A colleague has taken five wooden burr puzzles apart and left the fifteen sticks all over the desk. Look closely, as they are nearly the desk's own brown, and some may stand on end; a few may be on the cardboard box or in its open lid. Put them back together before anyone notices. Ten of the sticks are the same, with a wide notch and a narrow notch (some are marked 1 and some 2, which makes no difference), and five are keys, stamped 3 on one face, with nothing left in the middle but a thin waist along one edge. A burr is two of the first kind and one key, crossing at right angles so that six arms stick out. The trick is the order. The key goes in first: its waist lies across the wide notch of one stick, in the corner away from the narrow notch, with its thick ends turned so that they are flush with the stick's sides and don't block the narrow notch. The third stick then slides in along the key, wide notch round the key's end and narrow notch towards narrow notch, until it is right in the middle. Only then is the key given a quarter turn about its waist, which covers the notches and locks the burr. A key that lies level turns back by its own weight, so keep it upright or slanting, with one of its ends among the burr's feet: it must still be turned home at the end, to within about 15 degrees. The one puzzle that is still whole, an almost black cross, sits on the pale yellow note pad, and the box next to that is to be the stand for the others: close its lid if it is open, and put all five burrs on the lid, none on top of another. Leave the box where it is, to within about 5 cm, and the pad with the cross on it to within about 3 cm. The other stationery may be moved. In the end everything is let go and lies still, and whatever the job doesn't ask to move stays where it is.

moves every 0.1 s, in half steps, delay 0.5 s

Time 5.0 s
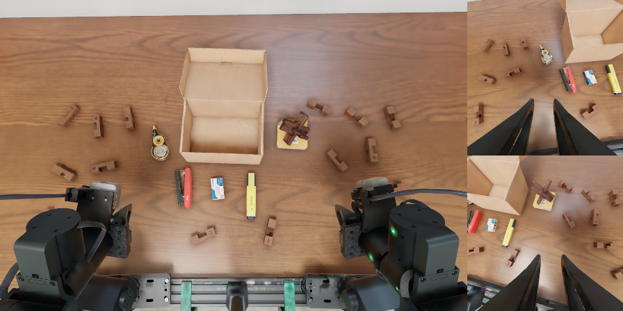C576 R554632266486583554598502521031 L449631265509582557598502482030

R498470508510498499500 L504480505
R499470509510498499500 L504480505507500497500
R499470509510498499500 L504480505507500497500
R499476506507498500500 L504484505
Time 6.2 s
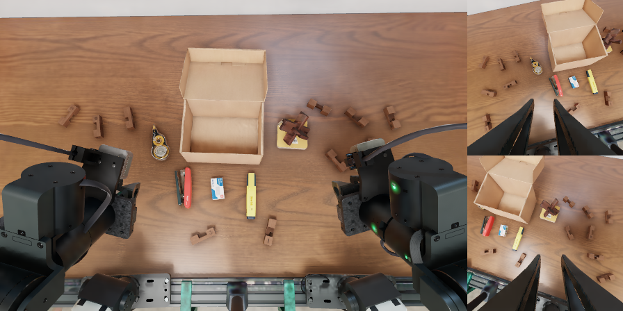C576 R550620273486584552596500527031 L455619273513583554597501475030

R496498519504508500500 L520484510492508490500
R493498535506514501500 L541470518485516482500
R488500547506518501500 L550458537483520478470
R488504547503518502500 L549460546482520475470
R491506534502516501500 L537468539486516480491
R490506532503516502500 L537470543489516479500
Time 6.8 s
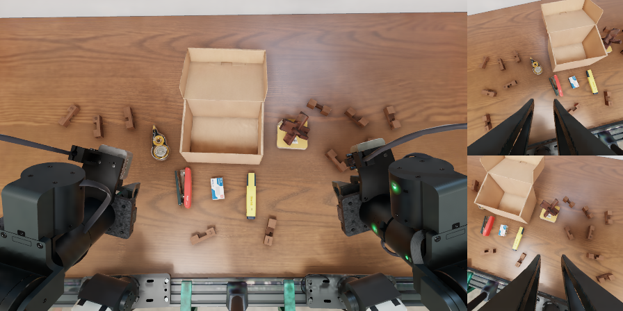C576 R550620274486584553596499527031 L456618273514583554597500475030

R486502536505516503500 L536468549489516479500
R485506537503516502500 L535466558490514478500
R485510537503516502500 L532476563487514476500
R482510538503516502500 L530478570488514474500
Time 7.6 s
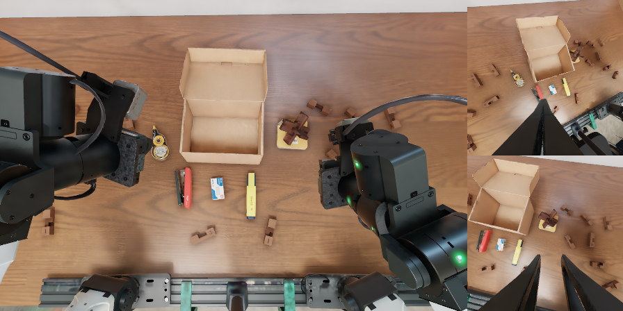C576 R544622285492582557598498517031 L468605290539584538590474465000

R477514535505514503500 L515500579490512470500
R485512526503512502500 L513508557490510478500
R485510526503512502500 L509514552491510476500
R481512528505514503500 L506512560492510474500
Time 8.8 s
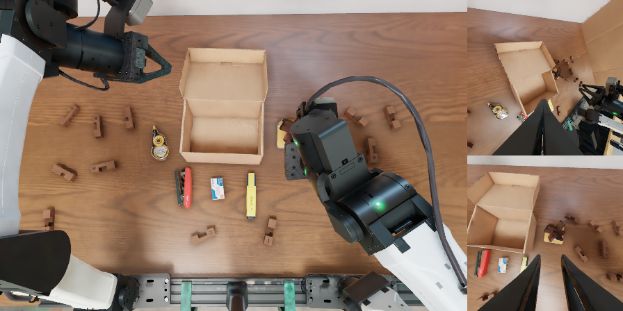C576 R534627296497579561600498507031 L473606323568570521572441464000

R471524525505512503500 L480552556494502468500
R481520519503512502500 L482550541492502474500
R481518519504512500500 L482556534490500473500
R478518522508510502500 L482556534493500473500
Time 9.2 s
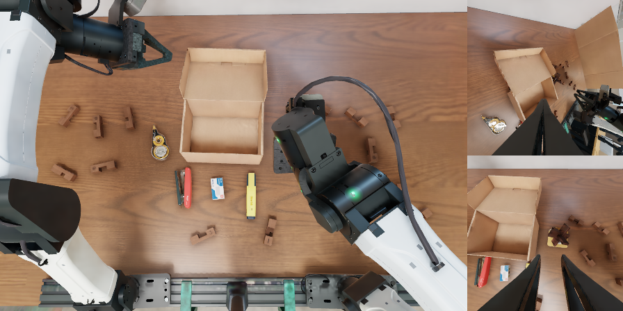C576 R530630300499578563600499504031 L472613333576563518565431467000

R472524523507510504500 L478566540492500470500
R484522516503510502500 L480558533494500475500
R485526514502510501500 L480566525493498477500
R481524516503508502500 L480564521494496475500
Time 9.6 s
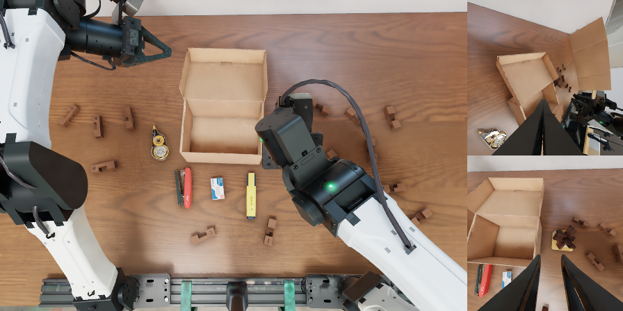C576 R526633302500577564600499501031 L469621340582554516556423471000

R475528518505508503500 L477576523490496473500
R482524515503508502500 L479574511486496477500
R489530510501506498500 L480586506485496479500
R495532509499506497500 L485580502486494480500
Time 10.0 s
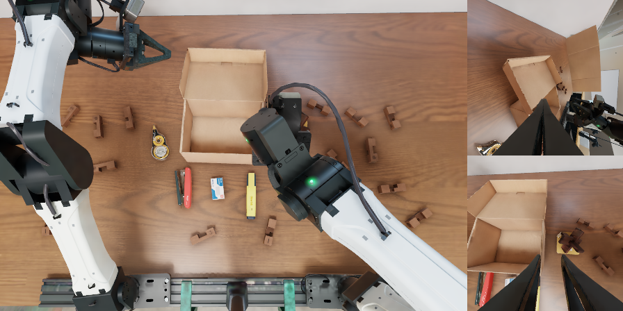C576 R522636304501576565600499499031 L466631346587546514548416476000

R496536507499506497500 L487588499485494479500
R497534505499506497500 L486588492479494480500
R501526503 L494580480475496483500
R504520500 L498566476476496486500
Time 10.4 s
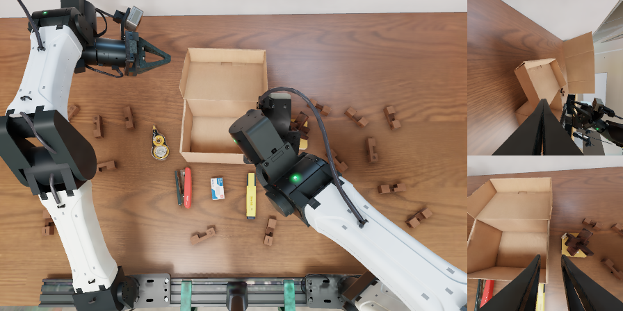C576 R518640306501575566600500498031 L464640349591539515542412479000

R504516500 L501556475479498488500
R504516500 L502550473481498489500
R504516500 L503546476483498490500
R504516500 L503546476483498490500
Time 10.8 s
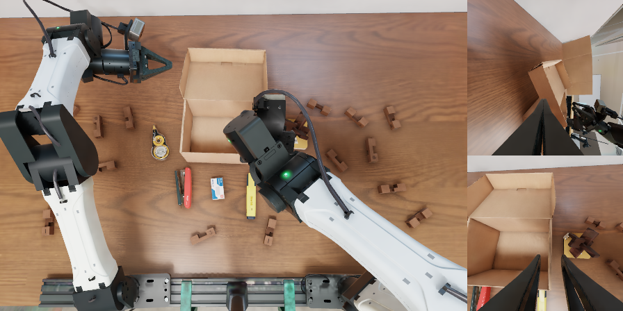C576 R517643307502576565600498498031 L463650350593535516537409483000

R504516498 L503538479485498491500
R505514496 L503538479485498491500
R505512496 L505538480485500491500
R506510494 L505534480487500490500
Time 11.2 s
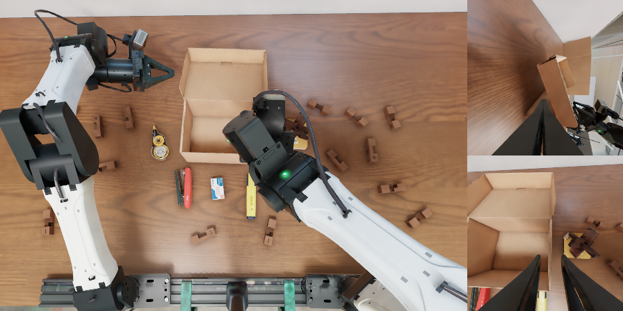C576 R517643307503575566600499497031 L463655347593533514535407489000

R505510496 L505530484489500491500
R502506497 L503528483491500492500
R501504498 L503528483491500492500
L503528483491500492500
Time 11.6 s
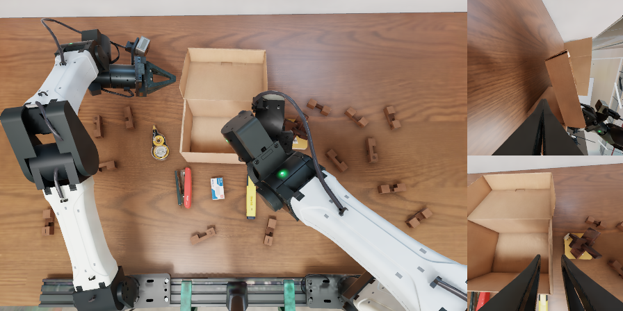C576 R517643308504575566600499496031 L464657346593533514534406492000

L503528483491500492500
L503524488492500493500
L501516494
L499506497
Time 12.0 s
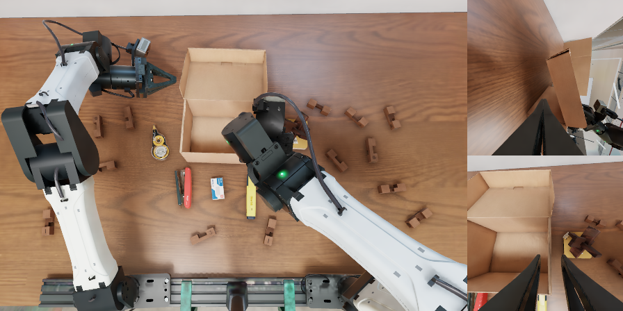C576 R518644307504575566600498496031 L464658346594532513534406493000

hold
hold
hold
R504522498498500499500 L525498494
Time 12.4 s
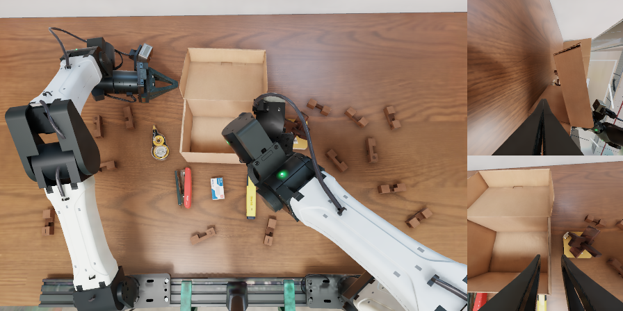C576 R518645307504575566600498496031 L464661344595530512531405497000

R508538495498498496500 L547496488497502501500
R511540493494498494500 L548482487492502502500
R509534496497500493500 L553456497
R505522503 L546452505
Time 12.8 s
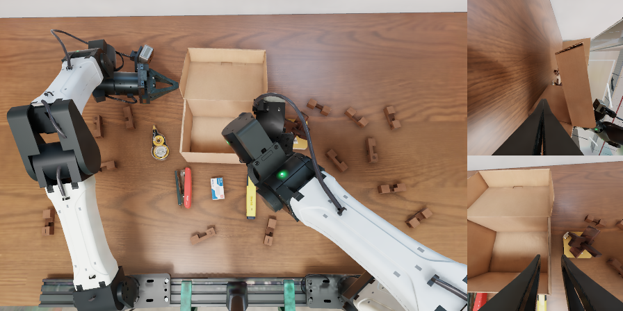C576 R518645307504575566600498496031 L464661344595529512530405497000

R505516503 L533458503
R506514501 L528462500495498504500
R505512503503498499500 L526464504499498506500
R505512503 L525462506501498505500
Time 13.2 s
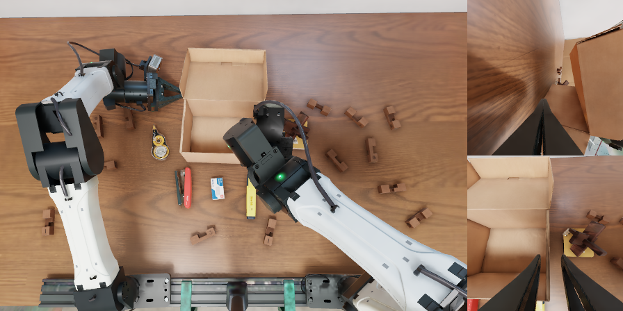C576 R519650306505576565600497496031 L471667341595529510529404497000

R506512501 L523460509503498507500
R502504504501500498500 L514462511503496507500
R499496506502500501500 L507462516504494505500
R495492509503500502500 L503464518504494505500
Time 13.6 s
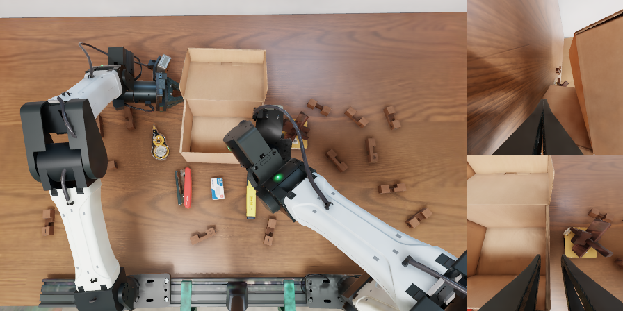C576 R518653307505575566600498495031 L475667340595529510529404499000

R493490508 L501462517502496504500
R496492507501500503470 L502462515504496505500
R496492507501500503470 L502462515506498506500
R496492507502498501490 L502462513506498506500
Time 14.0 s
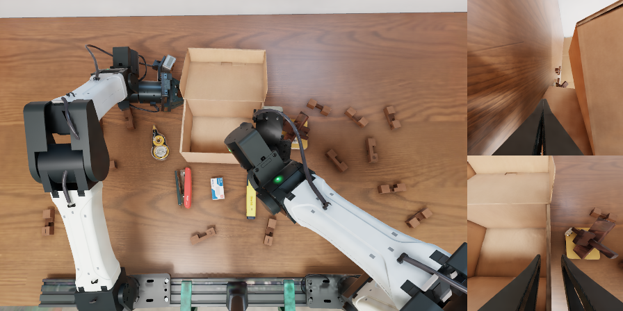C576 R518654307505575566600498496031 L478666340595528510529404498000

R497492505502498501495 L502462513506498506500
R497494505502498501496 L501462514509498505500
R497494505502498501496 L502466513507498504500
R497494505 L502476508505498503500
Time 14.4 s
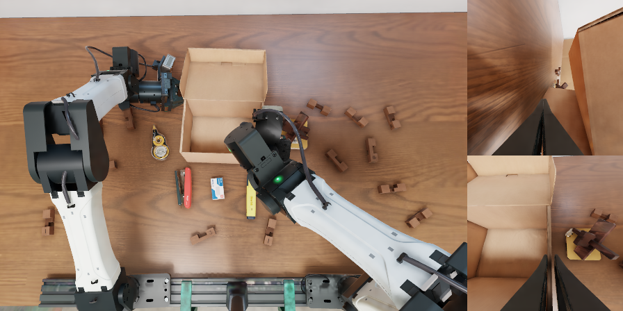C576 R518654307504574567600499495006 L478666341595528511528404500000

R497494505 L503492507
R498494503
R496494502 L501506498
R496494502 L499506497
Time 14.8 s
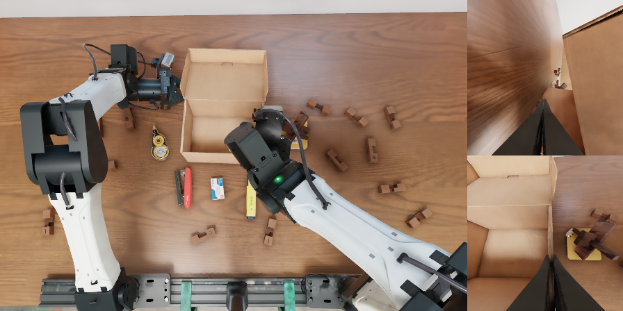C576 R518654307504574567600499496006 L477663342595529512530404498000

R496494502 L499504497
R498494503 L499504497
R496496502 L499504497
R496496502
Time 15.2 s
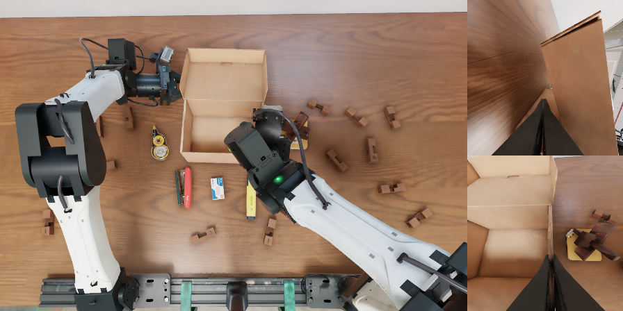C576 R518653307503574567600499496006 L478661343594530513531405497000

R496496502
R499496502
R499496502
R497496501
R497496501
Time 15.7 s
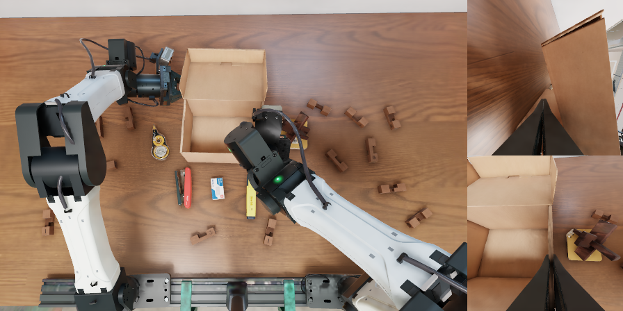C576 R518653307503574567600499496006 L478661342594530513531405497000

hold
hold
hold
hold
hold
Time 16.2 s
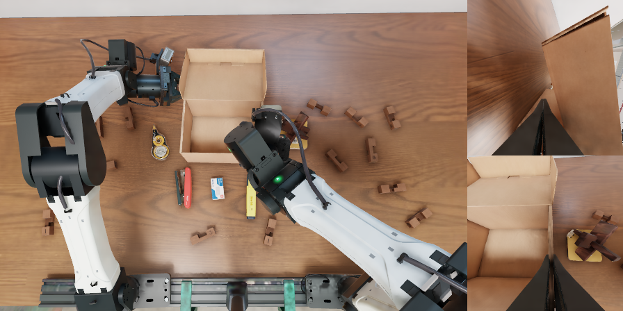C576 R517653307503574567600499497006 L478661342594530513531405497000

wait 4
L494490510
L487478522
L494462536
L500456547507502500500
R504504498 L500462542
R502506497 L500470539
R501506494 L500458535505500499500
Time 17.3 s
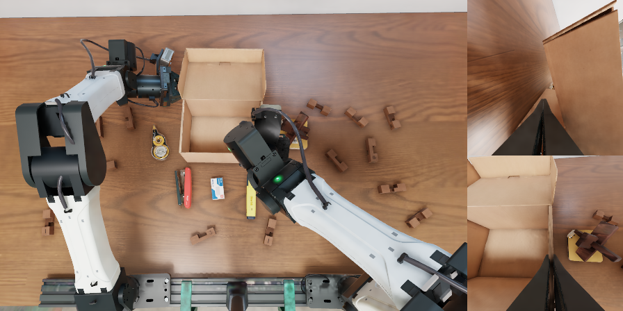C576 R517653307503574567600499497006 L478660342595531512531405501000

R501506494 L499442532508500498500
R500506496 L499432521505500499500
R500506496 L498428511
R499506495 L499442495499500497500
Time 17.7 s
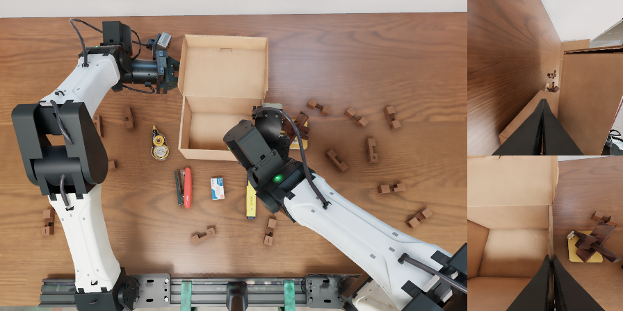C576 R517652308503573568600501495006 L478652348594531512531405499000

R499506495 L497446482499500497500
R500506496 L496432472
R502506497 L496420465507500497500
R502506497 L498418461510500499500
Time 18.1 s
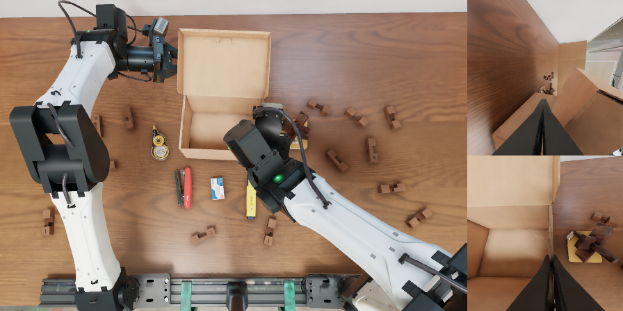C576 R517652308503573568600500495006 L478644351594531512532405498000

R502504497 L497424458508502498500
R505504496 L497442466507502497500
R507504497 L498460473507500497500
R507502500 L497474477
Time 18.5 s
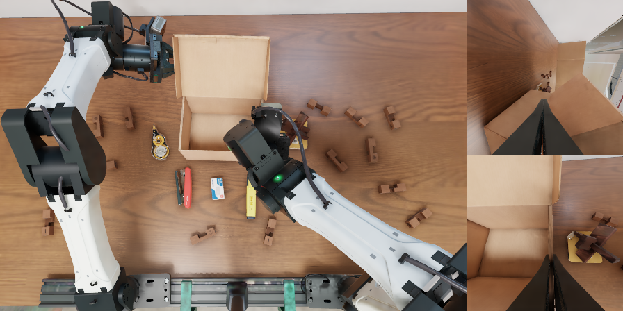C576 R517652308502574568600500497006 L477639347594532512532405501000

R503498502 L498476480
R503496502 L499472483
R502496504 L498472485
R502496504 L498472487
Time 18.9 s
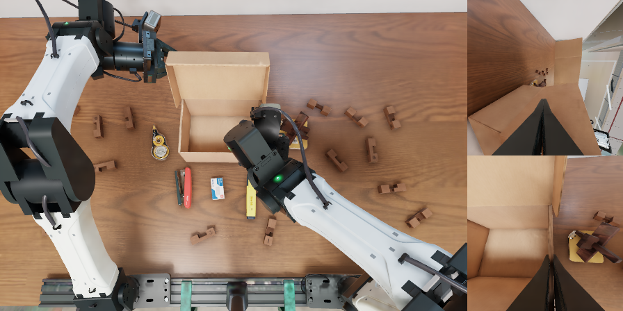C576 R517653307502574567600499498006 L477631341594532512532405498000

R501496503 L498476492
R501496503 L498478496
R501496503 L497480498
R501496503 L497482498
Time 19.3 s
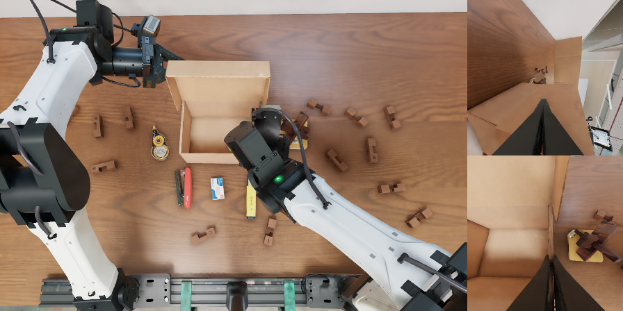C576 R517653307502574567600499498006 L477630338594532512532405497000

L497482498
L497482498
L497484498
L498488499
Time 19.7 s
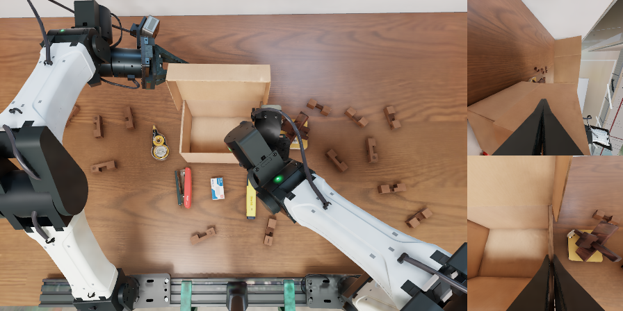C576 R517653307503574567600499497006 L477629338594531513532405497000

L497494501
hold
hold
hold
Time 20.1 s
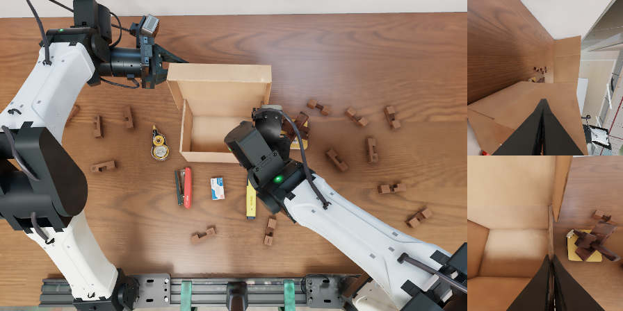C576 R518653307503574567600499496006 L477628338594531513531405496000

hold
hold
R499498502500500500527 L496506514
R499498502500500500527 L492508528
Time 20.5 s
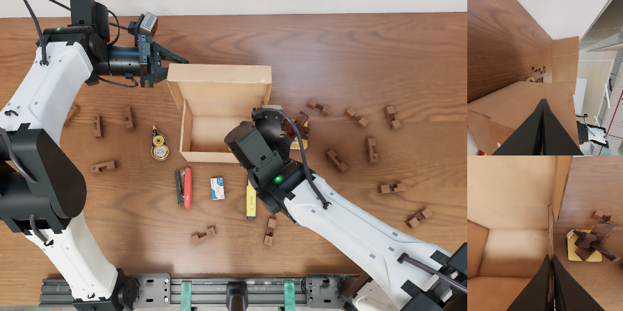C576 R518653307503574567600499496006 L477627337595530513530405496000

R496482502504500505518 L467508532
R495466504508500507500 L442520526
R495448497513500510500 L422530521506502501500
R495440490514500511500 L414528523515504502500
R498462487508500507500 L444526523522506502500
R498486457502498504500 L476526521527508502500
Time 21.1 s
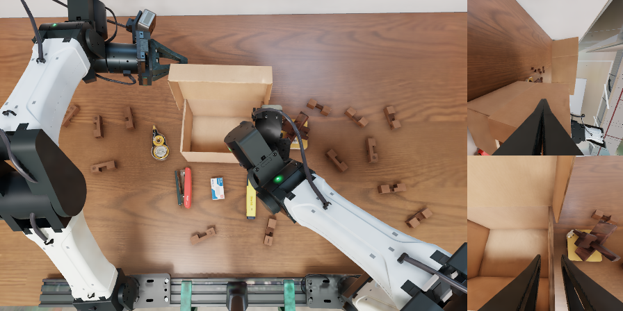C576 R518653307503574567600499496032 L476624339595530513530405499000

R498504429 L500524512520508502500
R500508423498498499500 L507522509512506503500
R506506440499502495500 L488526516522504506500
R510506457496504491500 L468530523532504510500
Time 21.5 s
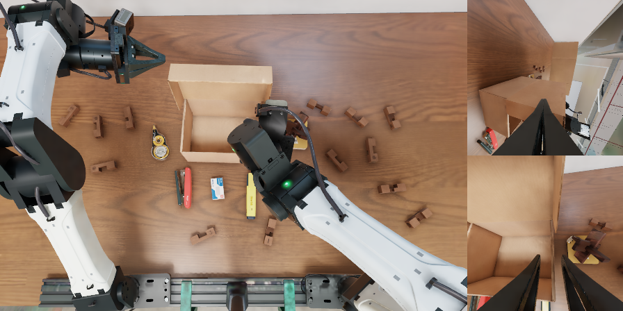C576 R517642308498568574600507496032 L462625340594530513529405505000

R504500477497504489500 L441530520534500513540
R493484496501502494500 L416532519535494516540
R485476505 L422530514526492515535
R479470511505500499500 L422530505523492516513
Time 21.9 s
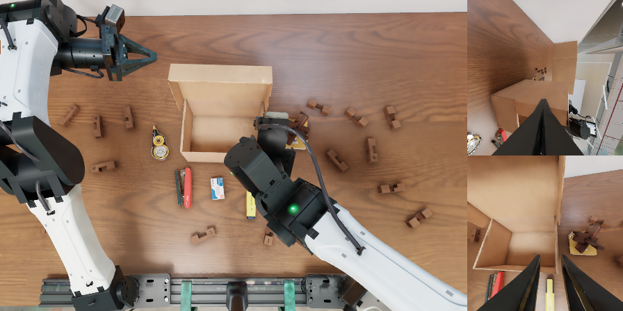C576 R515638299496567574600509498032 L461625341594530514531405496000

R480476514505498496500 L425528492519492516506
R479476515505498496500 L425522490519492519500
R478480517501498494500 L416508484523490521500
R477484519501496491500 L415496479524490522500
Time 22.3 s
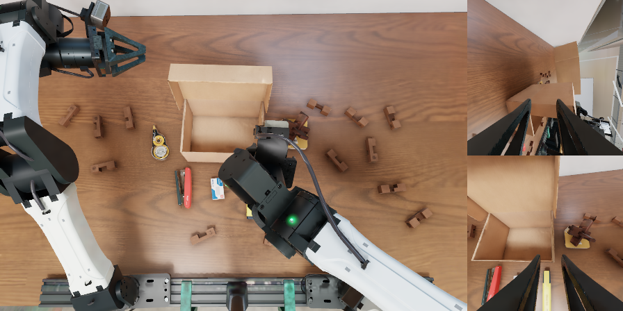C576 R515636297499567574600505496032 L450626344592531523535409481046

R475484522501496491500 L417494476523490523500
R477484523502496489500 L416498473523490523500
R477482526502496489500 L417504467521492524500
R479482527502496489500 L418506465521492524500
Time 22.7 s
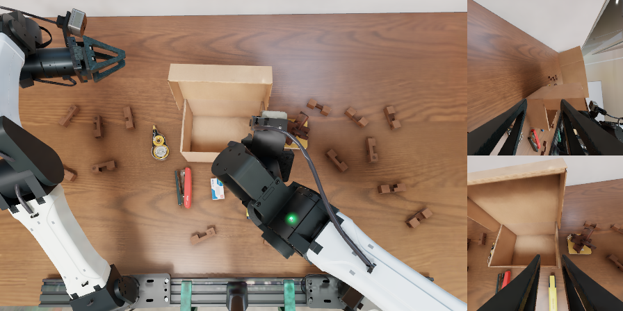C576 R513629299499564577600507496032 L438631344589533531541412477051

R480482530502496489500 L419506460520490526500
R481484531503496488500 L422506455518490527500
R480484533503496488500 L424504452517490526500
R487498522500498488500 L450500467513494522500
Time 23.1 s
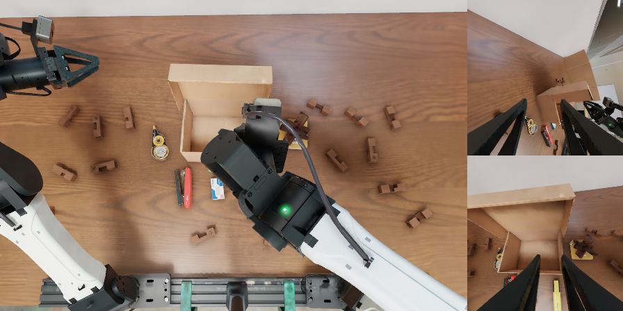C576 R509623303499562579600507496032 L423631340584536541549418472051

R489496526502498489500 L452506464511494521500
R489494531502500489500 L449508457510494522500
R483488539503500488500 L437510446511492525500
R490498532500500488500 L449506460510494522500
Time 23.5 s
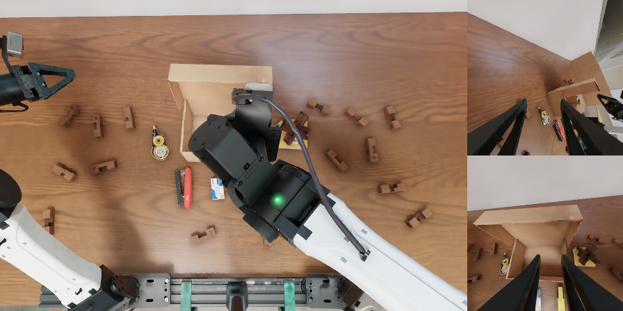C576 R505617307498559581600506498032 L410632333577539551559425469051

R492500533502500489500 L454506456509494524500
R490498536503500488500 L454510449509494524500
R486492543504500489500 L447512438510492527500
R489500533502498489500 L455508454507494523500
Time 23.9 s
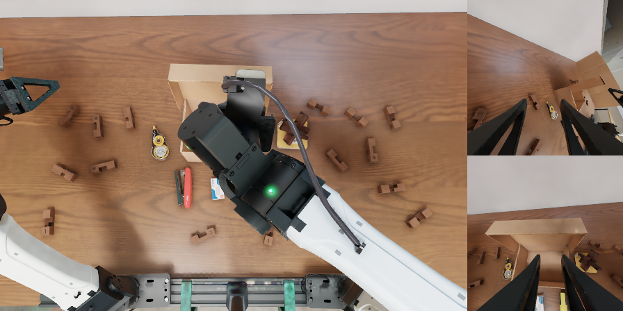C576 R502612311498556583600506498032 L401633327571542557565431469051

R490502536502500489500 L460510450505494522500
R488500544503500490500 L461514444506494525500
R483496551504500489500 L455516431507492527500
R488506539502500489500 L462510447505492522500
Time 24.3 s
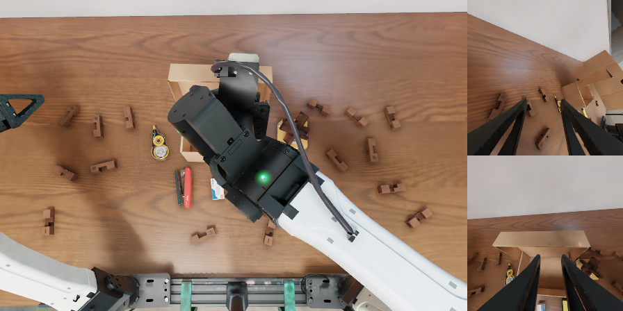C576 R500608315499553585600505498032 L393635320564544563572438470051

R487506541503500490500 L469512444503494523500
R486506547505500491500 L473518437502494524500
R482506557507500492500 L468522425502492527500
R489514542502500492500 L471514443501494522500
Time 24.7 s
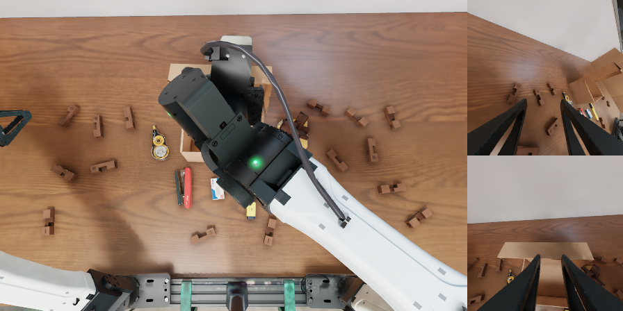C576 R498604320500551586600503498032 L386637311557547568579445472051

R490520540501500491500 L478516440500494523500
R488522547502500492500 L482522433499494525500
R486526555504500493500 L480526418500490528500
R491530541501500491500 L481518439498494522500
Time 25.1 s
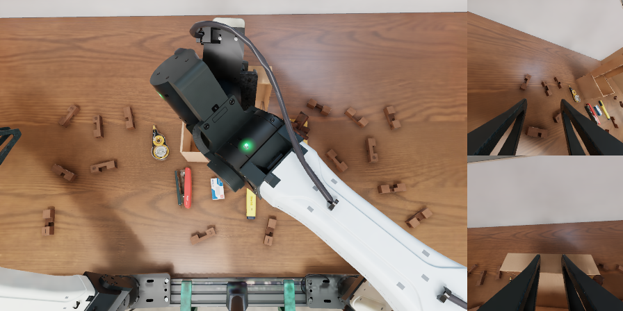C576 R496601326500547588600503498032 L380639301548549572585453475051

R495540535496500491500 L489522440497494521500
R500544535496500491500 L494526433497494524500
R502550539496502491500 L495530415496490526500
R500546531493500491500 L493522438495494520500
